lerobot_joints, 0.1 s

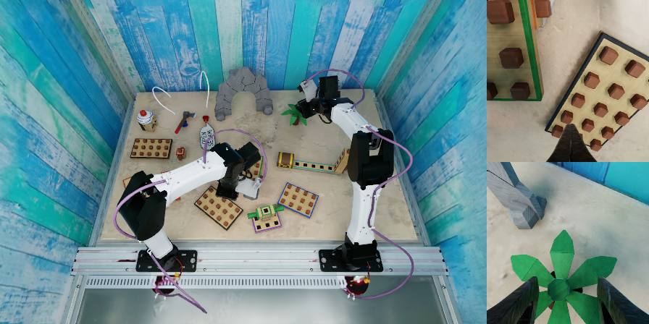R joints 7 125 101 -21 -17 -17, 578 -187 116, 64 37 -68, 51 -86 1, 40. L joints -48 96 74 -68 -6 54, 212 95 96, 7 7 -100, -98 21 -5, 0. Camera -152 25 943, 49 2 -87, 0 -100 -2
{"right_j1.pos": 7.0, "right_j2.pos": 125.4, "right_j3.pos": 101.2, "right_j4.pos": -20.5, "right_j5.pos": -16.7, "right_j6.pos": -17.0, "right_grip.pos": 44, "left_j1.pos": -48.0, "left_j2.pos": 96.5, "left_j3.pos": 74.2, "left_j4.pos": -68.1, "left_j5.pos": -6.0, "left_j6.pos": 53.8, "left_grip.pos": 0}

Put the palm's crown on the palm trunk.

{"right_j1.pos": 7.8, "right_j2.pos": 127.4, "right_j3.pos": 101.7, "right_j4.pos": -21.2, "right_j5.pos": -15.4, "right_j6.pos": -15.7, "right_grip.pos": 43, "left_j1.pos": -48.0, "left_j2.pos": 96.5, "left_j3.pos": 74.2, "left_j4.pos": -68.1, "left_j5.pos": -6.0, "left_j6.pos": 53.8, "left_grip.pos": 0}
